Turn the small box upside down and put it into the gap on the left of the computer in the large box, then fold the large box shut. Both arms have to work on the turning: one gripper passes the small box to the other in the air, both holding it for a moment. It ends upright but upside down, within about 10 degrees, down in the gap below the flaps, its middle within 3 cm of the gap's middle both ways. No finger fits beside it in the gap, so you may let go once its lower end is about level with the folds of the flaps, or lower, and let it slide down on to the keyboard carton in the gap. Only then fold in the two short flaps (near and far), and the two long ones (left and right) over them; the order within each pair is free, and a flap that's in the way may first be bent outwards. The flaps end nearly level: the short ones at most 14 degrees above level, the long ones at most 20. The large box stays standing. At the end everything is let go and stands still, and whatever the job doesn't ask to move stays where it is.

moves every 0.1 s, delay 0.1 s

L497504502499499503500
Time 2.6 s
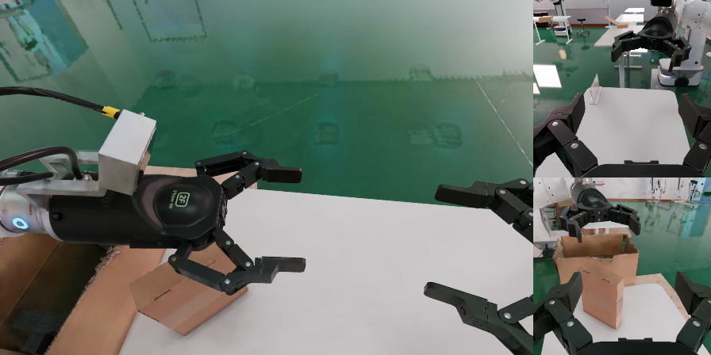C549 R526557280409509541541495591095e612557189 L505555283599510496496503400096e388556241

L493508503498499506500
L487514506497498511500
L484518507496497514500
L481520508496496516500e488469502
L480522508495496517500e490468504
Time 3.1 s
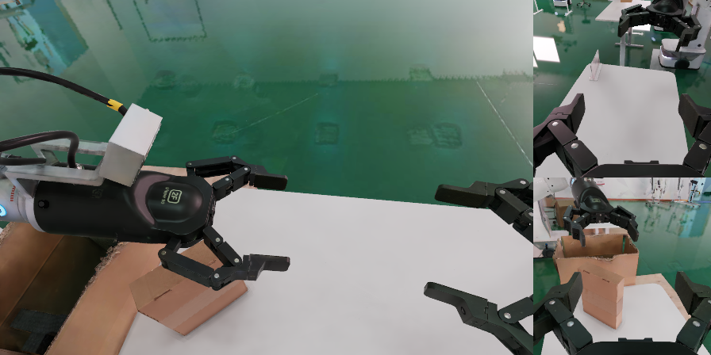C549 R526557280409509541541495591095e612557189 L500561285596527498499496400096e386549242

R500503501e503493499 L478521511496495518500
R499506502500500498500e504493500 L478520509496496518500
R501508505499500497500 L478519507496496518500
R500509505500500497500 L479519507496496518500
R499513505500500496500 L480518506496496517500e506473513
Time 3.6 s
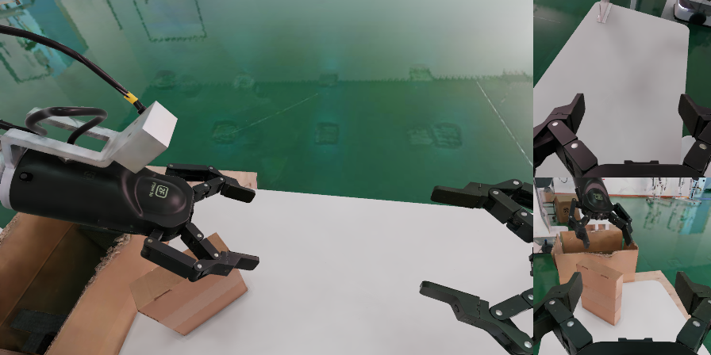C549 R526559281410512541540493591095e612555190 L489572290583556502511487401096e385535247

R498515506500499495500 L481518506495496517500e507471514
R498515507500499495500 L479517507495495518500
R498518507500499495500 L480517506496495518500
R498520508500499494500 L480517505496496517500
R497522509499499493500e500493510 L479517505496496517500
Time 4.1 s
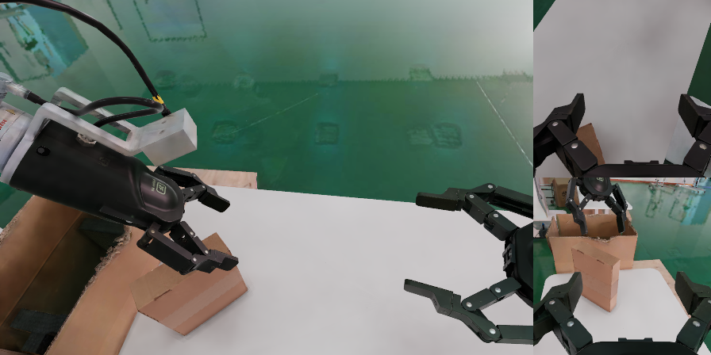C549 R525568284410520540539490592095e611555194 L478583293560580502525484405096e391522255

R498522509499499493500e501492510 L479515506496495517500
R499522510500500493500 L479515505495495518500
R498522511500499493500 L479515505495495518500
R497522510500499493500 L479514504496495517500
R498520509500499494500 L478514504496495517500
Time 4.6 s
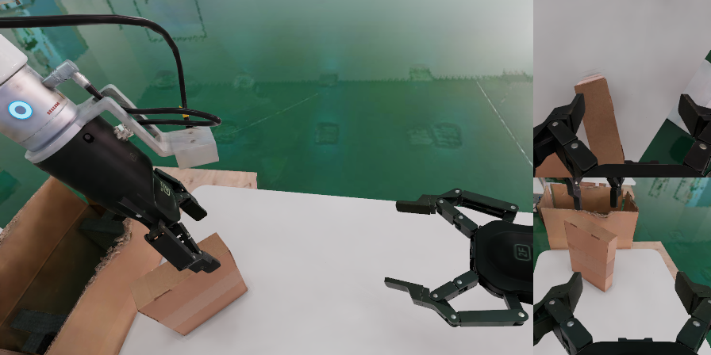C549 R524579289413532538536486592095e611553200 L467592295532595499539486409096e402506262

R498520508500499494500 L478514504496495518500
R498518508500499494500 L478514503496494518500
R498515507500500495500 L481512502496495516500
R499509505 L488507501497497510500
R499507502500499498500 L491505500498498508500
